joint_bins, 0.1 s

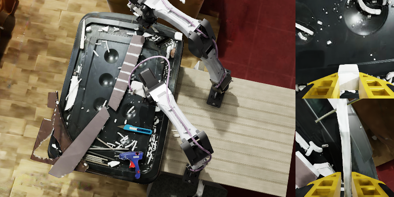R joints -21 129 119 -74 0 2, 430 -360 55, 9 -4 -100, -38 -92 0, 12. L joints -39 107 87 -62 -7 -39, 310 -32 61, 19 1 -98, 1 -100 -1, 21. Camera 264 114 1259, 4 -11 -99, -95 -32 0

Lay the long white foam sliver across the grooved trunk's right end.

130 127 127 127 128 127 23 134 133 135 126 129 134 44
